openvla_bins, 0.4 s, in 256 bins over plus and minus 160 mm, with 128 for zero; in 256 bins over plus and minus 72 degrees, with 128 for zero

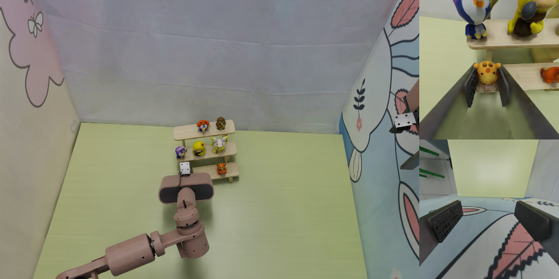R 406 15 702, -1 53 85, 4 -85 53, 82. L -76 106 1090, -7 -23 97, 99 -9 5, 26. Camera 1062, 0 -52 -85

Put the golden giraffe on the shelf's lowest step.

128 128 128 128 128 128 253 129 130 131 128 128 128 66
